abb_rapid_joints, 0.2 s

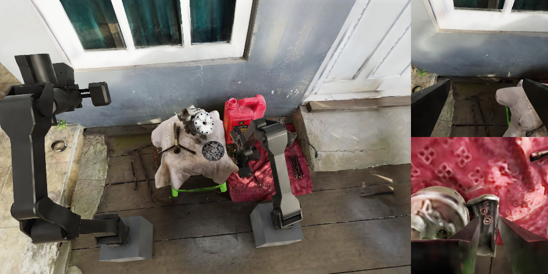R joints 14 137 61 -16 0 101, 311 -221 -268, -4 0 -100, -100 -4 4, 22. L joints 0 81 109 -68 0 -1, 349 303 292, 77 0 -63, 1 -100 1, 86. Camera -126 -22 762, 52 -3 -85, -9 -100 -2
T_ROB_R: MoveAbsJ [13.9,137.3,61.0,-16.0,-0.3,101.5], vmax, fine, tool0;
T_ROB_R: g_MoveTo 22.0;
T_ROB_L: MoveAbsJ [0.5,80.6,108.7,-67.6,0.4,-0.6], vmax, fine, tool0;
T_ROB_L: g_MoveTo 86.0;

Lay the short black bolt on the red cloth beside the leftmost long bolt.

T_ROB_R: MoveAbsJ [13.9,137.3,60.9,-15.9,-0.3,101.5], vmax, fine, tool0;
T_ROB_R: g_MoveTo 21.8;
